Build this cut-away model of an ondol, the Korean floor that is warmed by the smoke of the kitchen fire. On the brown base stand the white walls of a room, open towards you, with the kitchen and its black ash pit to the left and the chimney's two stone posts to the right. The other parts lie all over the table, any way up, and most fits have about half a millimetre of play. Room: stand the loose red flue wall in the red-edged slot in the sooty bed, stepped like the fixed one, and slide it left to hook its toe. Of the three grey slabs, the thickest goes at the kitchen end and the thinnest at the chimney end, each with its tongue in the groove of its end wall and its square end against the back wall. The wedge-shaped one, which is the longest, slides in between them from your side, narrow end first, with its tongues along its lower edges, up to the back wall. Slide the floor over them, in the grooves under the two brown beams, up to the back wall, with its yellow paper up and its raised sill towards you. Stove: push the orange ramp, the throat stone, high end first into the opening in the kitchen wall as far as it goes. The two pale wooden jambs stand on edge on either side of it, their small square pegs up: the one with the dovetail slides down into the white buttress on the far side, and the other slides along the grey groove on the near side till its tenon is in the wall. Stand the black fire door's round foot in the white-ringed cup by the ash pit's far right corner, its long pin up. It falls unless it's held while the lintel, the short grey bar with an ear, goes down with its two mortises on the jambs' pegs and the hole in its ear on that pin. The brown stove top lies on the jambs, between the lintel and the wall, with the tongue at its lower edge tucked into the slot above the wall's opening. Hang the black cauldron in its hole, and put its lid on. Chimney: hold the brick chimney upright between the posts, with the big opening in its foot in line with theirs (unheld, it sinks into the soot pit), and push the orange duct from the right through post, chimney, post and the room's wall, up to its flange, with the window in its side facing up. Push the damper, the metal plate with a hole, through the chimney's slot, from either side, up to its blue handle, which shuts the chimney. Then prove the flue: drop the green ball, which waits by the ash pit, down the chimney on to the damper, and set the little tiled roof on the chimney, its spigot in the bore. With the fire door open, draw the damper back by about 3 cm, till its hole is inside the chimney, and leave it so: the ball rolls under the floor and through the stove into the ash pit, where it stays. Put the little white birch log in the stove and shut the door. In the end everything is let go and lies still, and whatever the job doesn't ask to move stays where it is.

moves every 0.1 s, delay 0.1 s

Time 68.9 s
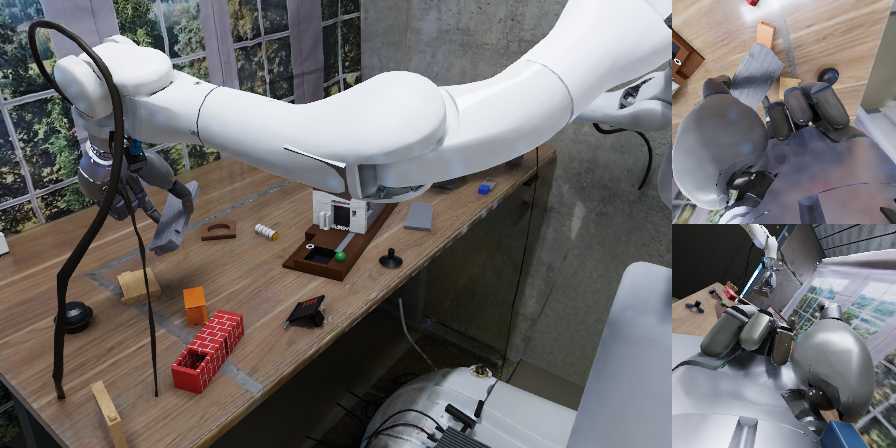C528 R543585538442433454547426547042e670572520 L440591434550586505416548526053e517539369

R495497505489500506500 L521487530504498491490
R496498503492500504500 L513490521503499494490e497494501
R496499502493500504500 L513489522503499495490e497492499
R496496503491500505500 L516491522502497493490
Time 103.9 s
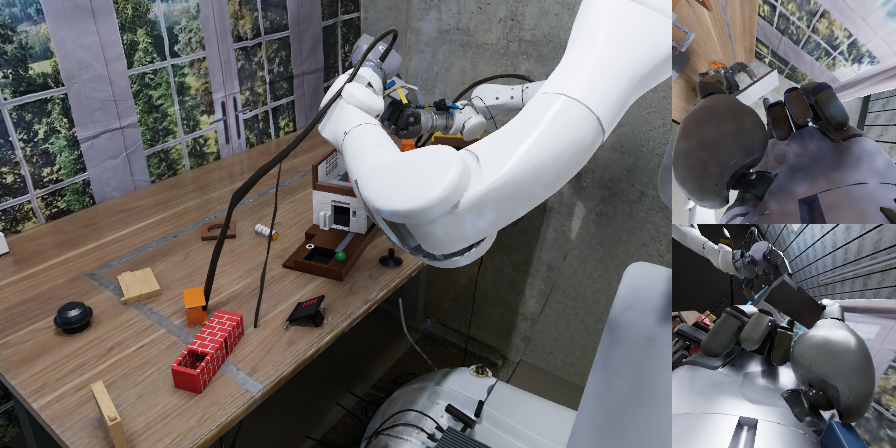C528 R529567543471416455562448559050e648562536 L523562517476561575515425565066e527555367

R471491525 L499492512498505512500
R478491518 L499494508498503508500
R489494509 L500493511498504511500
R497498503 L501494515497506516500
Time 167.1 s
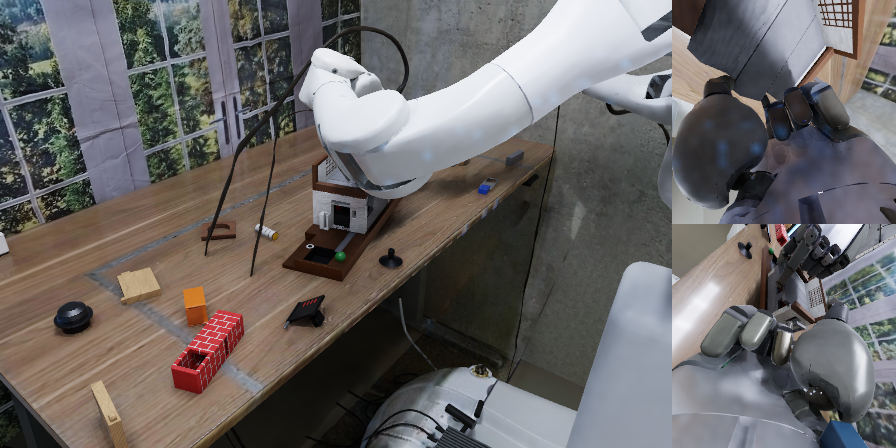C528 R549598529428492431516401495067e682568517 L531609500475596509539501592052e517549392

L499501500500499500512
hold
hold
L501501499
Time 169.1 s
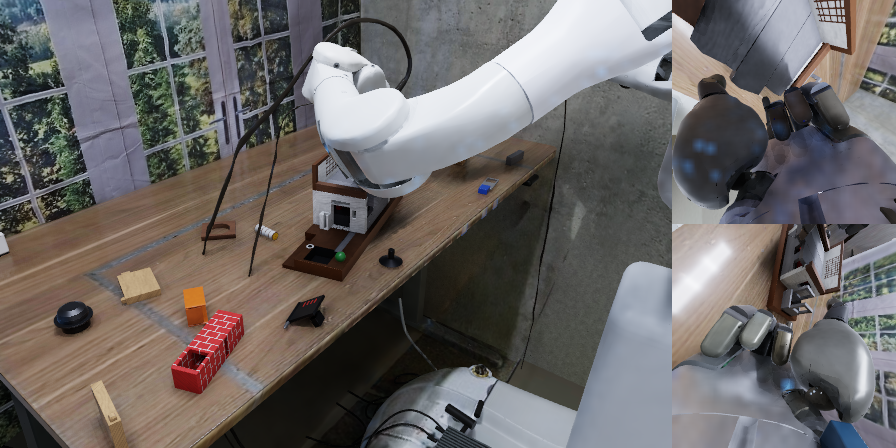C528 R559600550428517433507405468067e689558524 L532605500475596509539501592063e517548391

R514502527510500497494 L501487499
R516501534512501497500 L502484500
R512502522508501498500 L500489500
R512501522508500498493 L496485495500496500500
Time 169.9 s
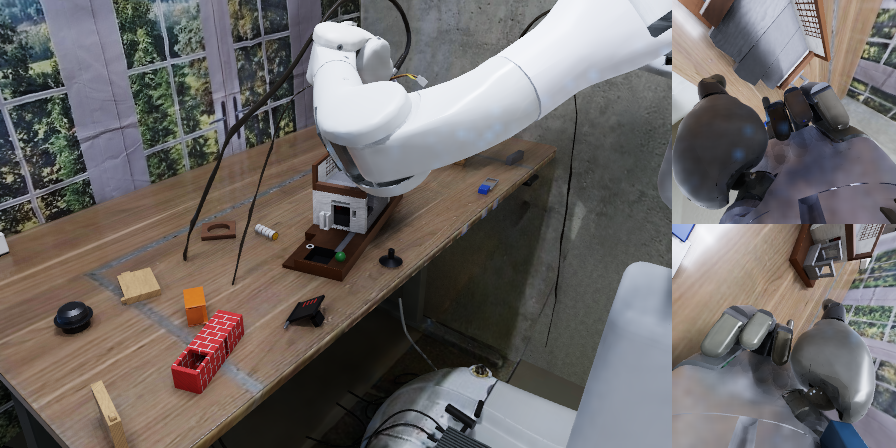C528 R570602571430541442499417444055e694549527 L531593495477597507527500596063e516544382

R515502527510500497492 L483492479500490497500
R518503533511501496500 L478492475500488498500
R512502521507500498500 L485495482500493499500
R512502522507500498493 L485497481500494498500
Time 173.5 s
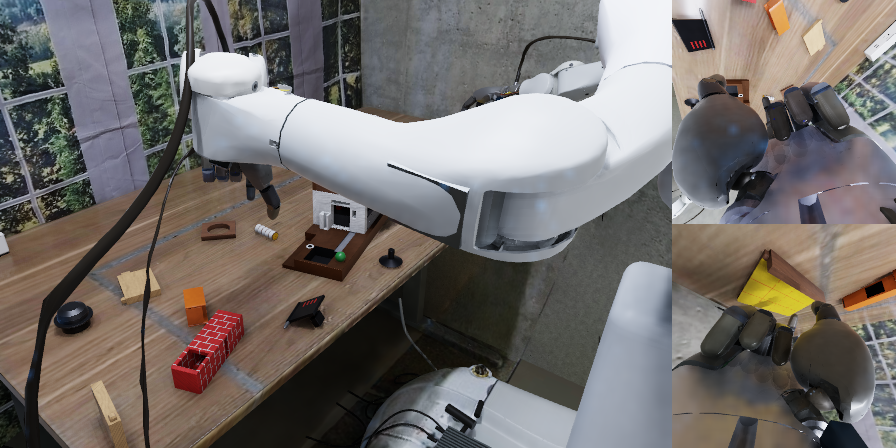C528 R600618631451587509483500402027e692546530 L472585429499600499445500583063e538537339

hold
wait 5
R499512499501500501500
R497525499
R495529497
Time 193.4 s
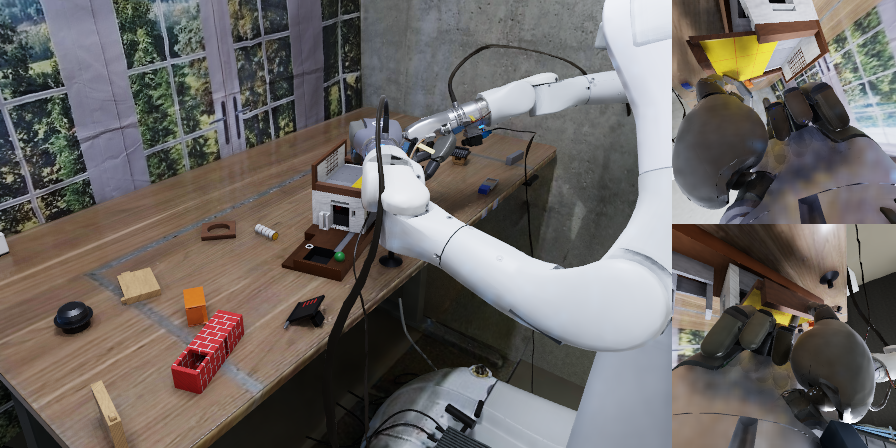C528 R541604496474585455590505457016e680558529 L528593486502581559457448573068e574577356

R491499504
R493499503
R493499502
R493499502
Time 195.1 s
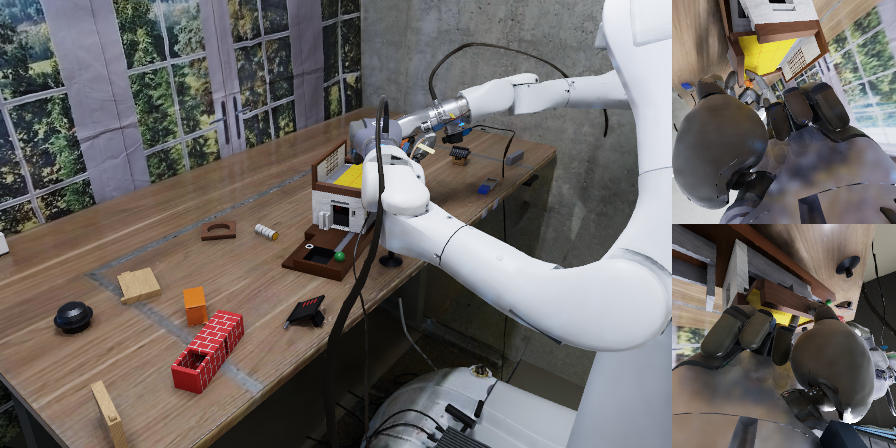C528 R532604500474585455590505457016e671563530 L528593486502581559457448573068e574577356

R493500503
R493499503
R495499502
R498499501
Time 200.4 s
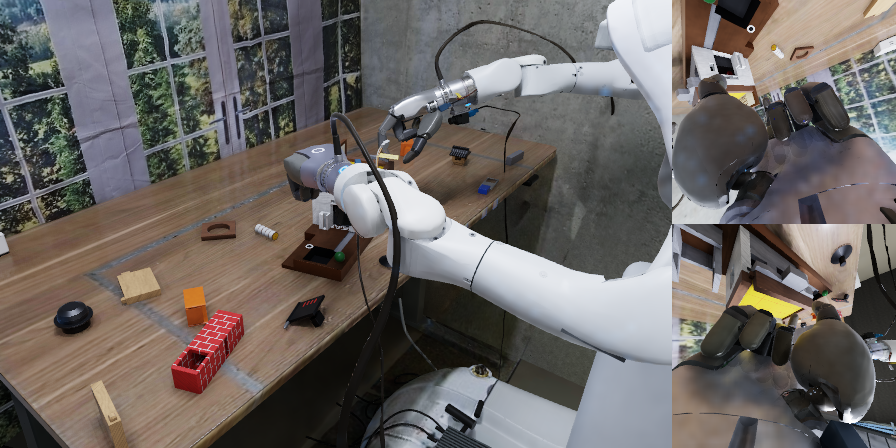C528 R537592502474585455590505457027e677556533 L496597460493587549420466549063e584575350

R522490525 L473502477498489496500
R523493532 L473501477498489496500
R515497523 L482500485499493498500
R514499523503500498500 L481499485499493498492e497498498
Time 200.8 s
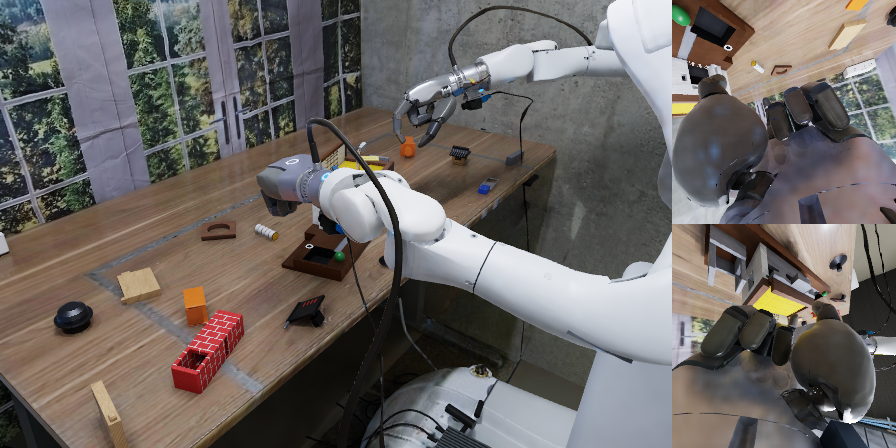C528 R544588511474586455590505457027e683547535 L487598452491589545412471538063e584575350

R517499527505499497500 L477501481499491496492e496499499
R519498534506499496500 L472501477498490496500
R514499523504499497500e507498497 L481500485498493498500
R513500524505499498500e506503495 L480500485499492498500
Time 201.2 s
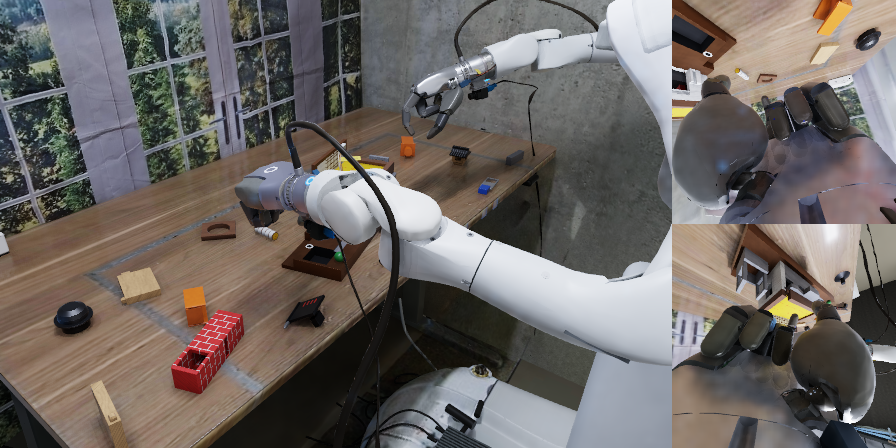C528 R550587521479589461591504459027e686542536 L479599444490590542407477528055e583575351

R515499528505499498500 L477501482498491497500
R517499535506499497500 L472501478498489496500
R512499524504499498500 L480500485499493498500
R512499524505499498500e502502498 L481501486499493498493
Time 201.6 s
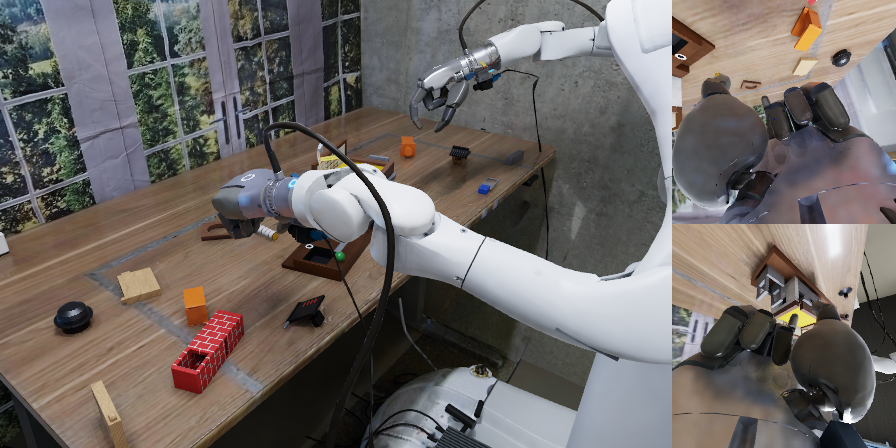C528 R556587532481592466592504461027e688541535 L470600438490592539403482517055e581576352

R516500527506499497500e502503498 L478503482498491497493
R516498535507499497500 L473503479498489496500
R511498524505499498500 L482501487499492497500
R512500525505499497500 L483502488499492498500
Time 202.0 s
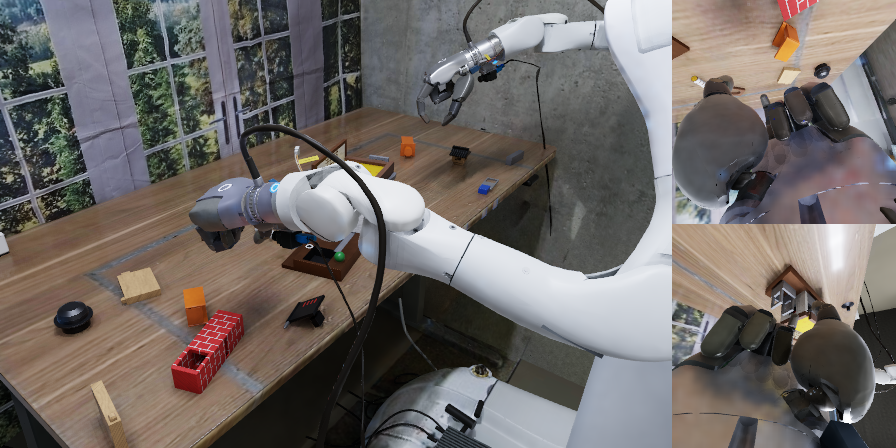C528 R561587542486595473593504463027e688540535 L462602431490593535401487506048e579577355

R516500528507498496500e498501501 L480504486498491497500
R517499535508499496500e497502502 L478505484498490496500
R509496524505500499500 L485502491499493497500
R510496524505499499500 L487505492499493497500
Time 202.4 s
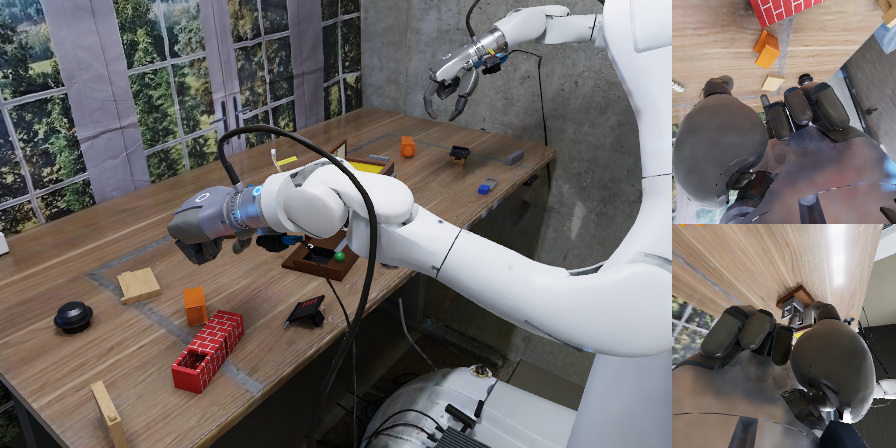C528 R567587553491598481594502465027e687539537 L455604425490594531401491494048e576578357

R515498528507498497500 L485509491499491497500e490501506
R516498534509498496500 L484509490499490496500e488501507
R511497524506499497500e494503503 L489506494498494497500
R510497520505499498500e494507501 L492506498499495498500
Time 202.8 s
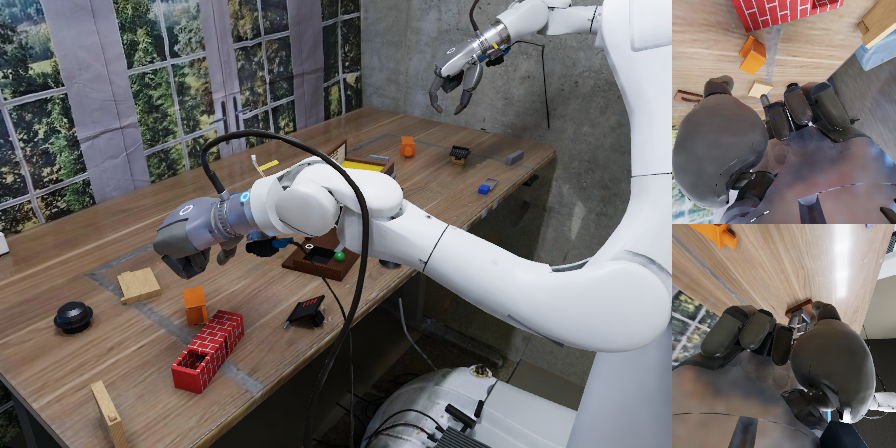C528 R573587563496599490595500468027e686537538 L450607421491595528402496482048e573579360

R508496517504499499500 L494508499499495498500
R507496517504499499500 L496509500499495498500
R507497514504499498500 L497508500499496498500
R506498511503499499500e496505501 L498507501500497498500
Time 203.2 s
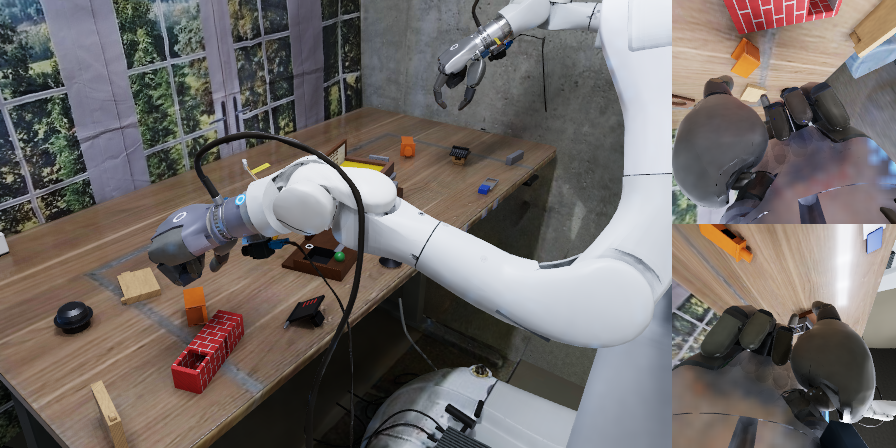C528 R576586569498600495595501470027e685538539 L448610420491596526403498475048e571580362

R505499509e495508500 L498505501
R503498508501500500500 L498504500500498499500
R503498508502500499500 L497504499499498499500
R504499507 L498504500499498499500
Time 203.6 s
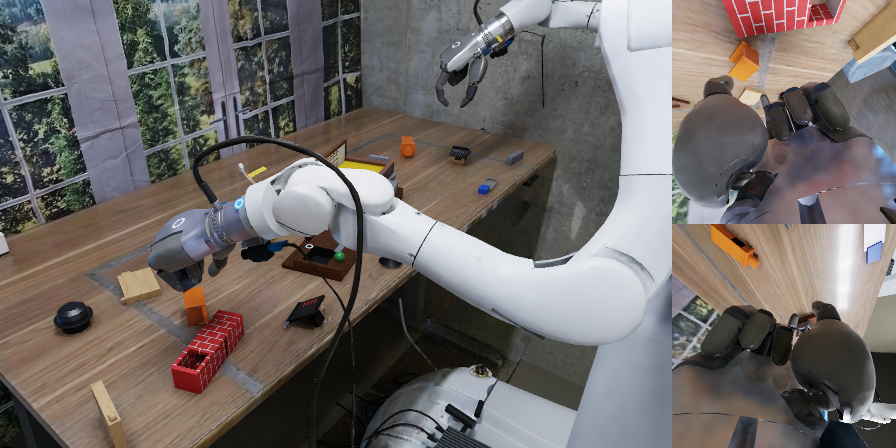C528 R578585572499600498596500471027e684538539 L448612420492596525404499472048e571580364

R504499507502499499500 L498504501500498499500
R503500505e497506500 L499503501
R501500502e497507499
hold
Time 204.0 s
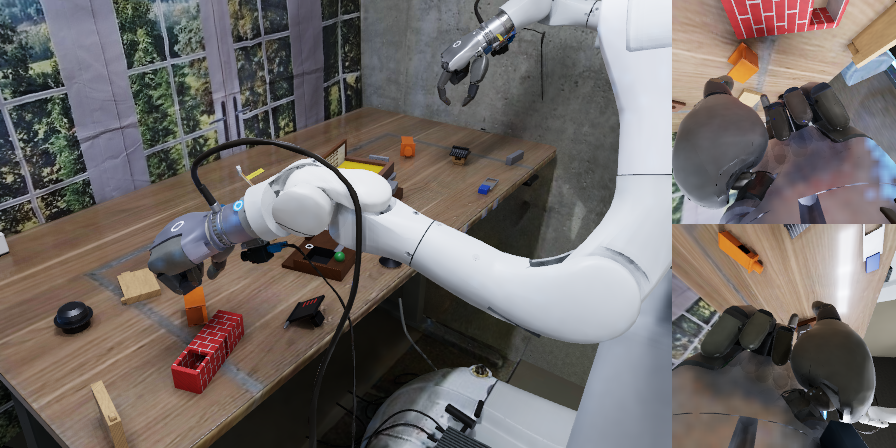C528 R579585574500600499596500471027e683539539 L447613420492596525404500471048e570581365

hold
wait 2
L499512500
L499525500500499500500
L501528502
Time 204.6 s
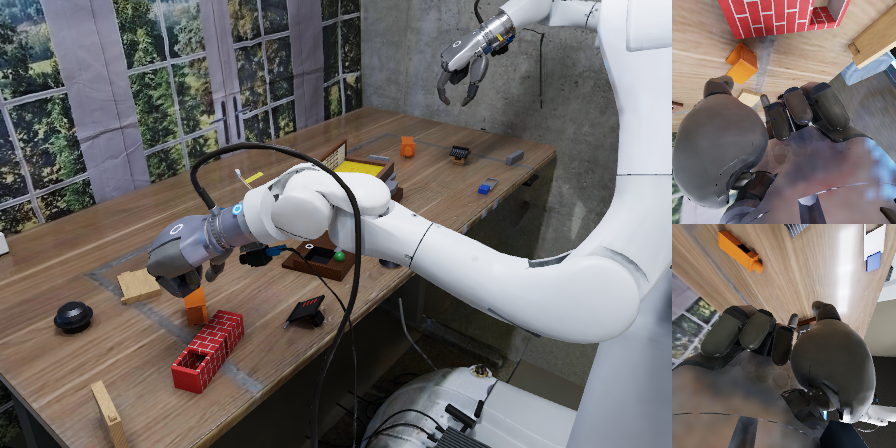C528 R579585574500600499596500471027e683539539 L446617419491596525405499470048e570581366

L502524504
L500518504
L500514504
L500507503500500500468
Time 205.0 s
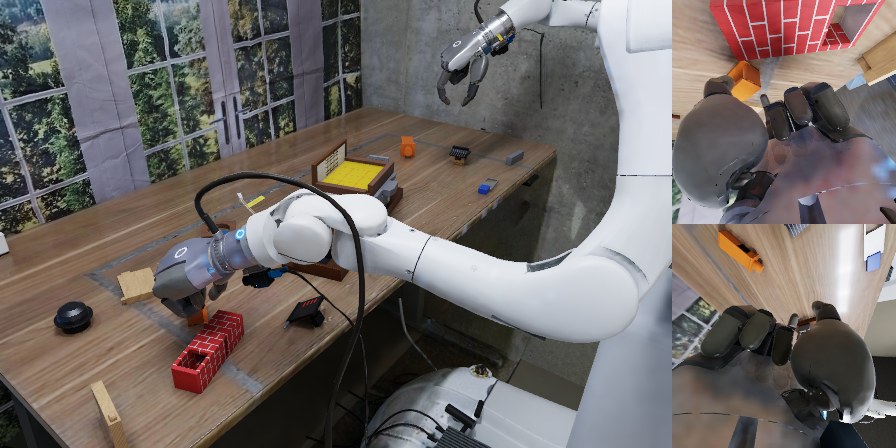C528 R579585574500600499596500471027e683539539 L447625421492596525405500469048e571582367

L500502501500500500468
L499500500500500500488
L499500500500500500488
L500500500500500500488
L500497500
L500494500
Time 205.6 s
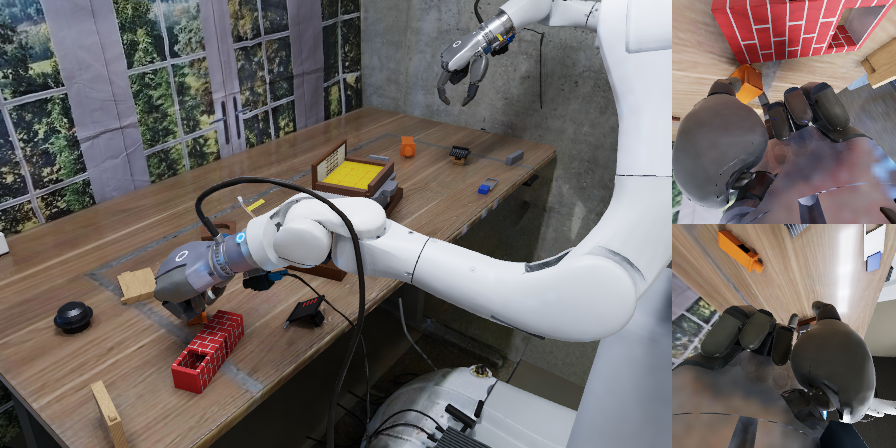C528 R579585574500600499596500471027e683539539 L447625421492597525405500469030e571582368

L500486499
L499479498
L498470497
L498464496
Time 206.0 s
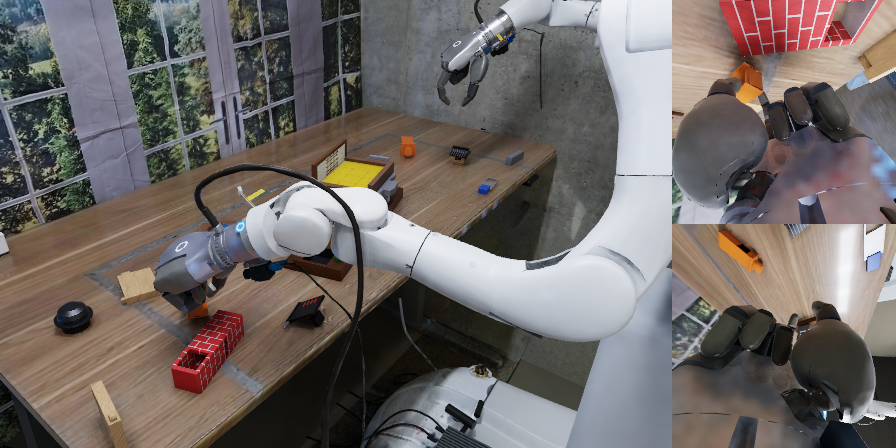C528 R579585574500600499596500471027e683539539 L448619421493597525405501470030e571581367

L497474498
L496487498
L499497499
L499498499
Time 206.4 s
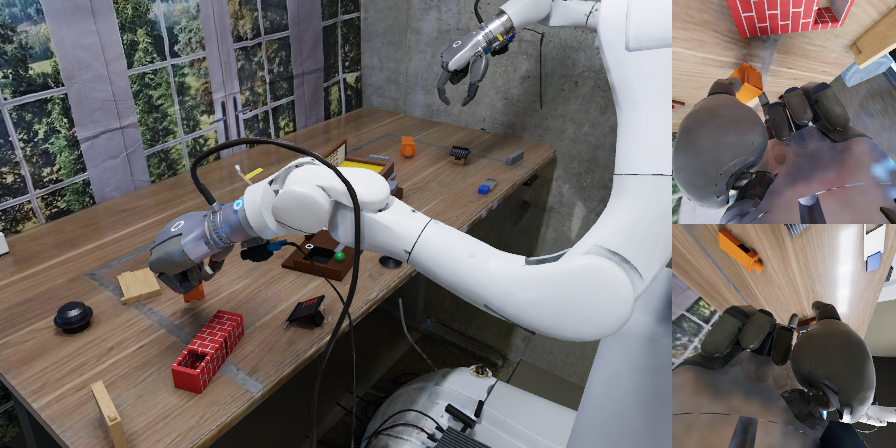C528 R579585574500600499596500471027e683539539 L447613421492597525405500470030e569581366

L499498499
L499498499
L499498499
L499498499
L499498499
L499498499
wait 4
R489496491496503501500 L503486504503502504490
R478492482491506503500 L505472509506504509490
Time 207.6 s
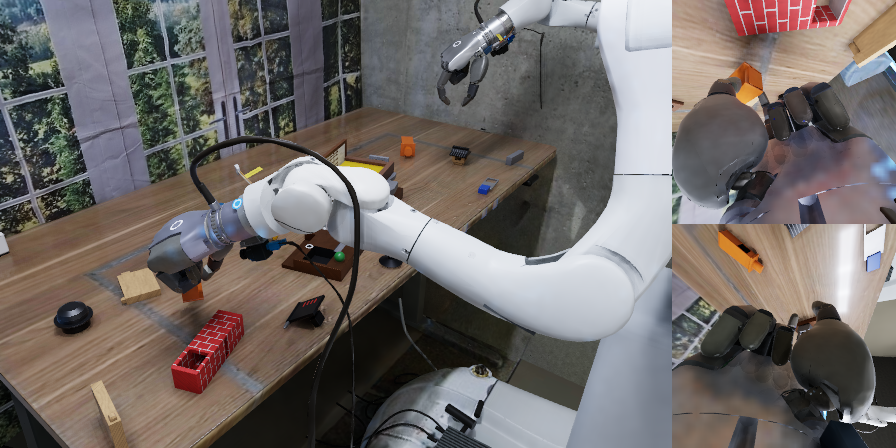C528 R578585573499600498595500470027e682540539 L447611421490596526404498471030e571581366

R473491477489506503500 L506469509507504510490
R474492478489505503500 L510474513508503508490
R474491479490505503500 L512475518509503508490
R474491479489506503500 L514475522509504509490
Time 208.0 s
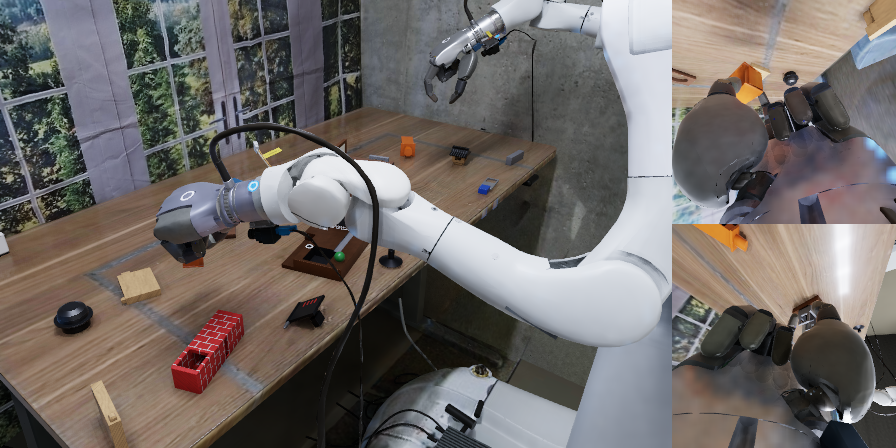C528 R567581564494598483592499462027e681542539 L449598427479590538404488475030e576582365

R484494486493504502500 L510487513505502505490
R484494487494503502500 L510490514505501504490
R479491483491505503500 L513485522508502506490
R474489479490506504500 L517481529509503508490
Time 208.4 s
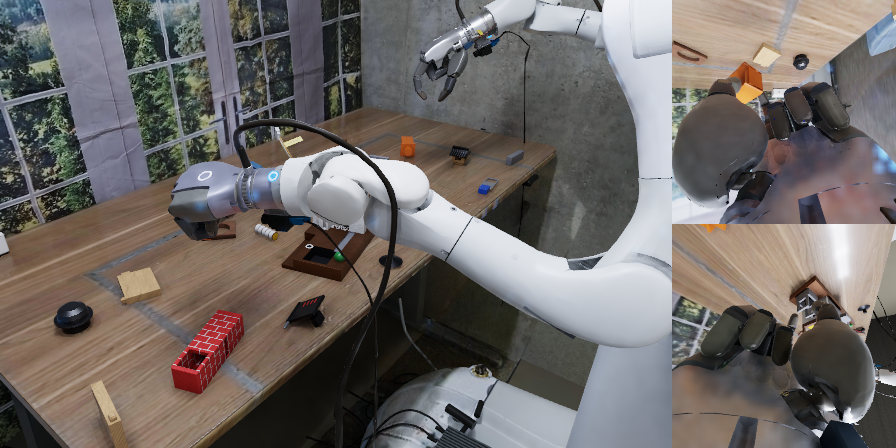C528 R559578558489595472590498456027e680544539 L453590434471583547405481476030e582582366

R482493485493504503500 L513489520506502505490
R483492485493503502508 L513491521507502504490
R478490483491505503508 L514487526509501505490
R473488479490505504500 L518486532510502506490
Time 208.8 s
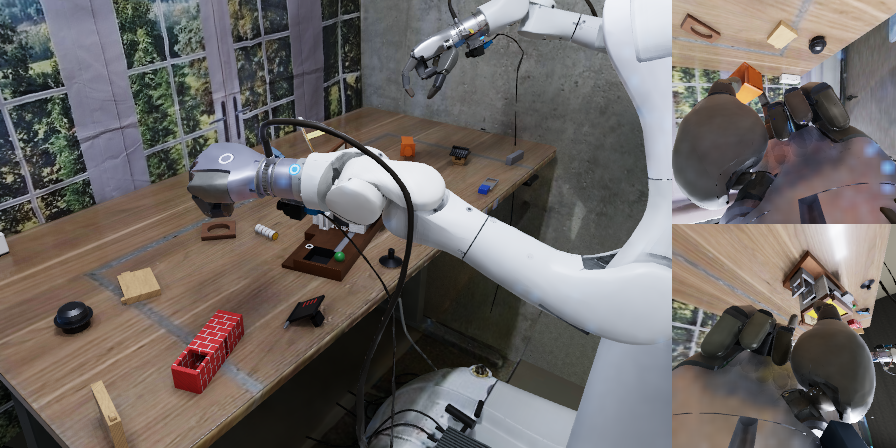C528 R551574552483591463586496450034e678547538 L457584442465575556406475475030e587583369

R482493484493503502500 L514491523506502504490e509500504
R482492484493504502506 L514493523507501503490e509500505
R477489482490506503506 L515490528509500505490
R473488477489505504500 L519490535511501505490
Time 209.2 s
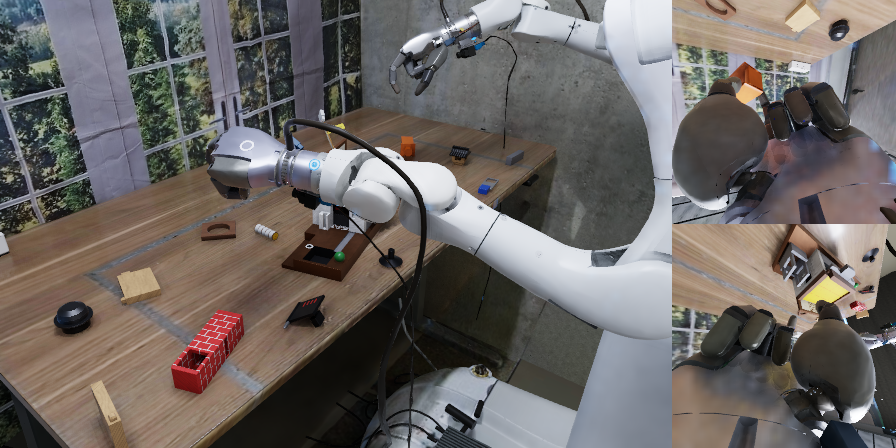C528 R543570546477585454583493445039e675551538 L462578452459565564409470472030e592584373

R481492484493503503500 L514496525507501503490
R481492484493503503505 L514498524507500503490
R477490482491505503505 L515494528510499504490
R474488477489506503500 L520495536511500504490
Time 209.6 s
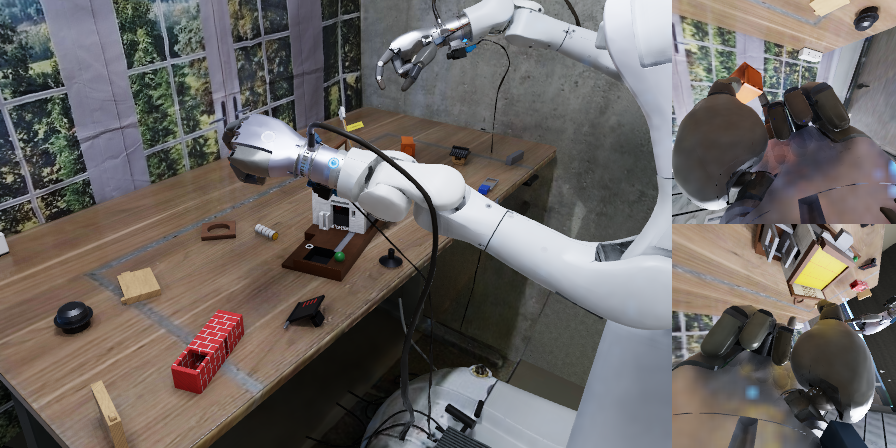C528 R534567539470579446580490441043e670555537 L467574462455553571411468468030e596584378

R482491484493504502500 L514498526507500502490
R481492483493503503505 L514498527508500502490
R476490481490505503505 L515495530511498504490
R473489476488506503500 L519497537512498504490
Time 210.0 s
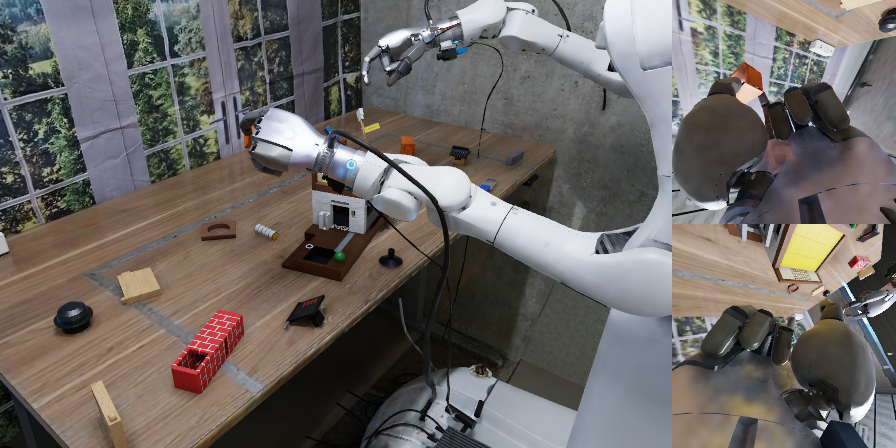C528 R525563533463570439576485437047e665560535 L473571471450541576414467461030e599584384

R472488476489506504505 L519498539512498503490e497501517
R500500500500500500505 L500500500500500500490
R500500500500500500500 L500500500500500500490
R496500504498503500500 L489491478503493504490
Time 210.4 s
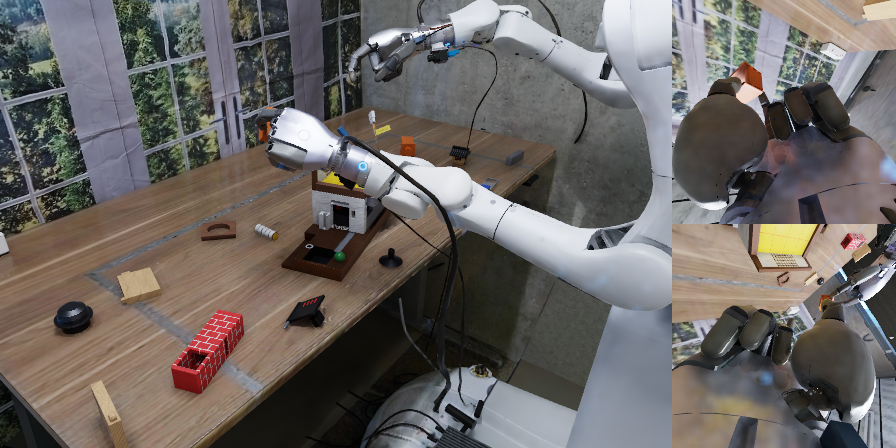C528 R521561530459566437573483434052e661563533 L473570473447536577416466457030e598585386

R496500495
L500503501
L500502501
hold
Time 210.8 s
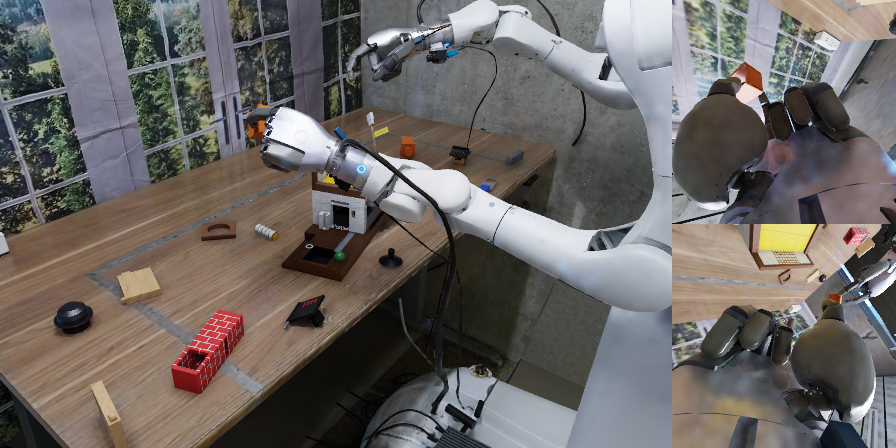C528 R520561529458564436573482434052e660564533 L473570473446534577417467456030e598585385

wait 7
R499488501493504501500 L504494507494505500490
R498475502486507501500 L507488514489510500490
R498471502484508502500 L508480515487512501490
R499473503484509502500 L508479514487511501490
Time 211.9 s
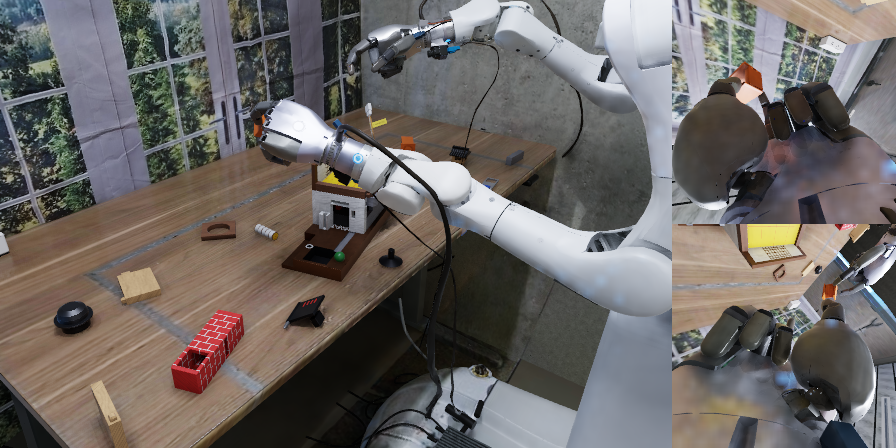C528 R519555529453553430568471432052e658566531 L476569478456545578411465471030e595585382

R500478503483509502500 L508478514486509502490
R500482503483509502500 L508479515486509502490
R501489504483509502500 L510479519486508502490
R502492504483509502500 L509479520485507503490
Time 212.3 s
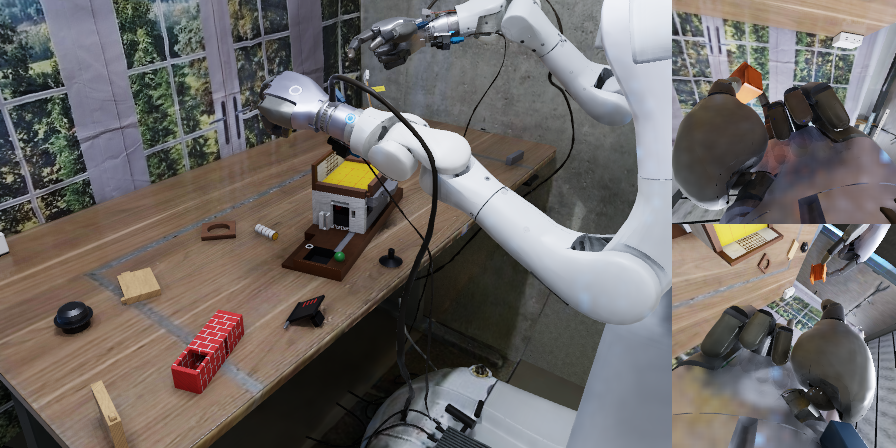C528 R519547531442534426560456433052e653572524 L479563484465561571409460490030e585585380

R502498504483509501500 L512479525484506503490
R502501503483508501500 L513479527484504503490
R502505503484508501500 L516481532486503503490
R502508503485508501500 L518483536487502503490
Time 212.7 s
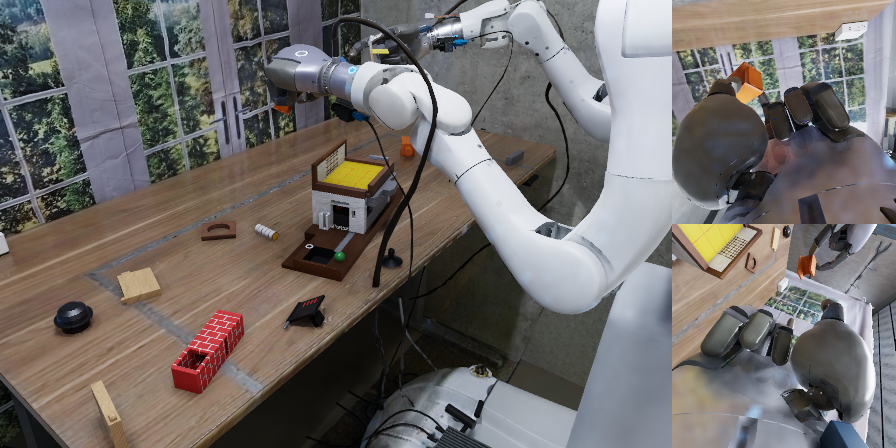C528 R519548532433515428553442438052e649578515 L483558493467576556410457505030e574585386

R501507502489505501500 L515488529491501502490
R501508501490505501500 L516494530495501501490
R501510503489506501500 L516501532497500500490
R501513501488506501500 L519503535497501500490
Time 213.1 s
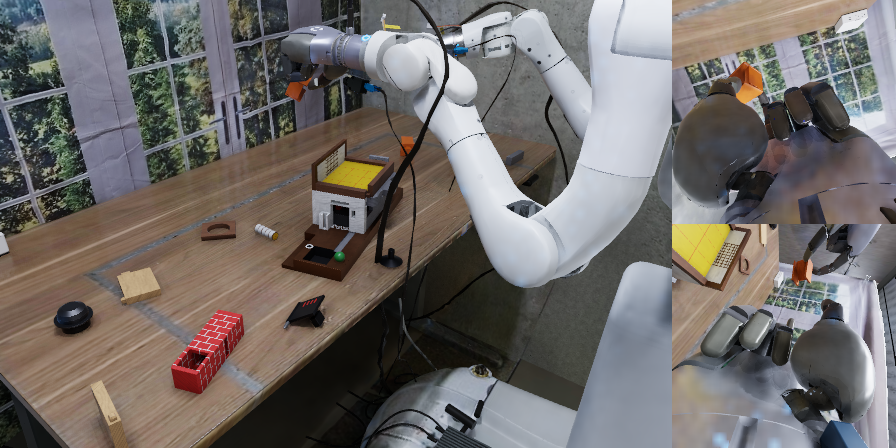C528 R519551533427503432549433444052e647583505 L489556504466581548410457509030e569584396

R500514501488506501500 L518507534
R500516501487506501500e500506476 L518510533
R499516501488505501500e501505478 L517513531
R498521503487507500500 L511508519
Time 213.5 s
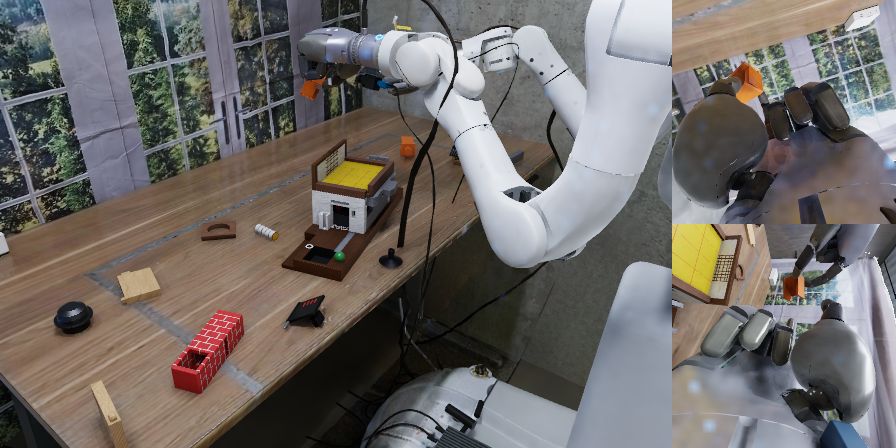C528 R519556533422491438546425452052e645586493 L495560517466582547411457510030e571583404

R496524501484509501500 L504502507
R494524498483508501500
R493521496485506501500
R494515497488505501500
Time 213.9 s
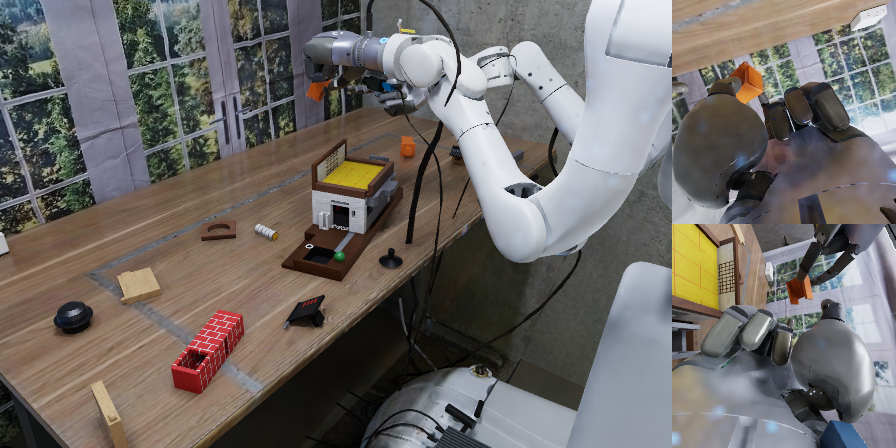C528 R516564533416478451543417464052e642586482 L497560519466582547410457511030e572583406

R493509497491505500500e498499488
R492505497493504500500e500500495
R493504497495502500500
R494504497495502500500
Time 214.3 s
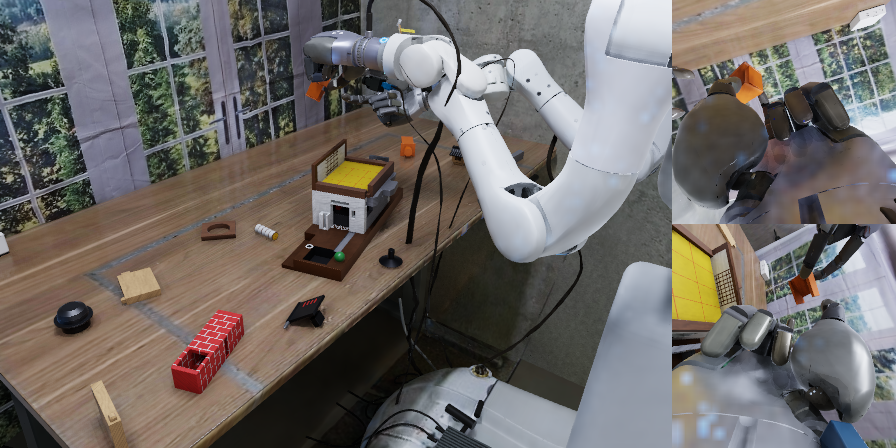C528 R513567532414473458541414471052e640586476 L496560519466582547411457511030e572583406

R493502497495503501500
R493502496495502501500e501500498
R494503497496502500500e504501503
R498504500
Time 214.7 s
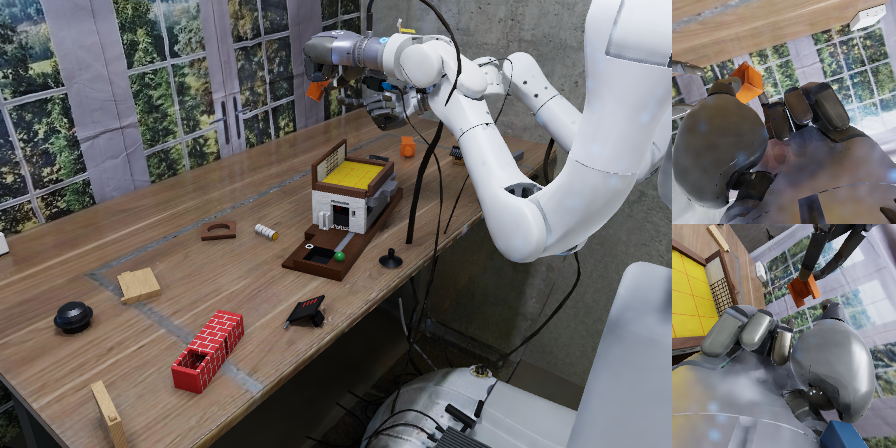C528 R510567531413469463541412476052e638586474 L496560519466582547411457511030e572583406

hold
hold
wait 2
R492499498
R485497495
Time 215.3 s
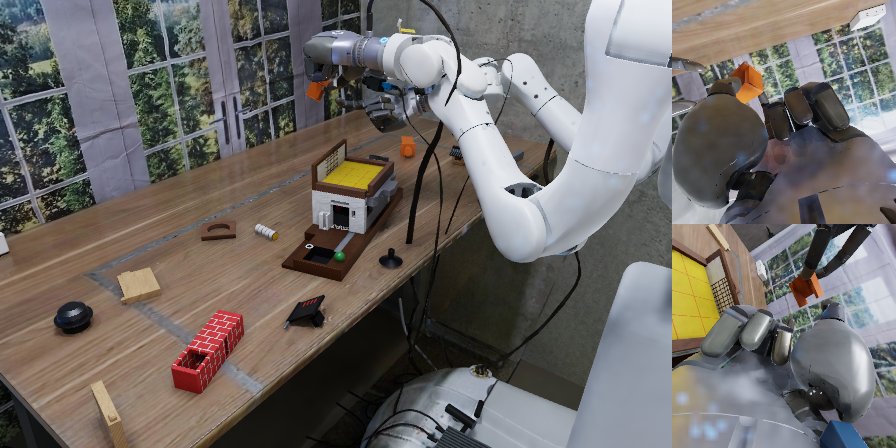C528 R509568531412470463540412476052e638586475 L496560519466582547411457511030e572583406

R482495494499499501500
R489495496e499501513
R492496498e503501515
R492498498
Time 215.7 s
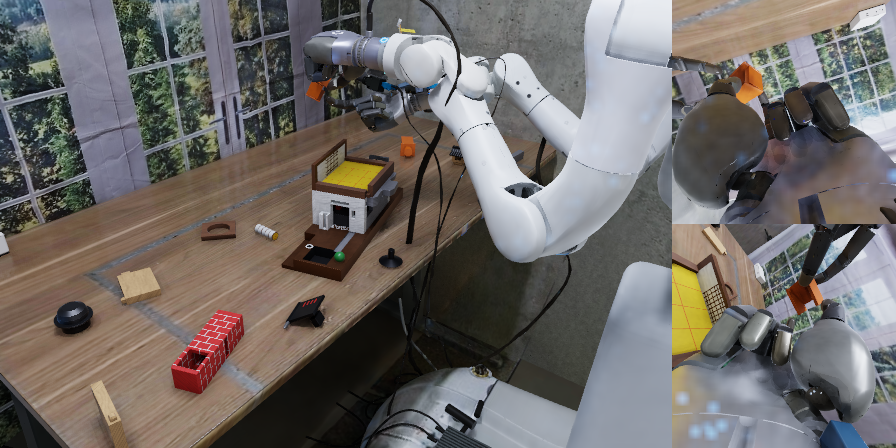C528 R505567529412469463541412477052e636586477 L496560519466582547411457511030e572583406

R491497496
R492496497
R492496498e499500509
R492496498e500500511
